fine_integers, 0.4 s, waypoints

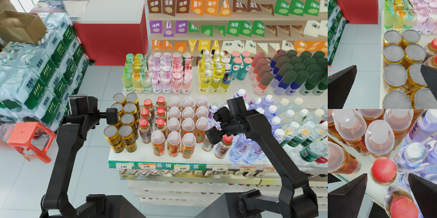R 295 -206 201, 39 25 -88, 50 -86 -2, 56. L 351 304 285, 77 -3 -64, -4 -100 0, 86. Camera -99 26 943, 57 1 -82, -2 -100 -2
29496,-20552,20095,-28143,-7522,-6902,5600,35127,30363,28467,28330,-494,13196,8600

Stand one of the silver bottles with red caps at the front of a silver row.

30499,-19277,17025,-28141,-7435,-7016,5590,35128,30362,28474,28328,-494,13199,8600
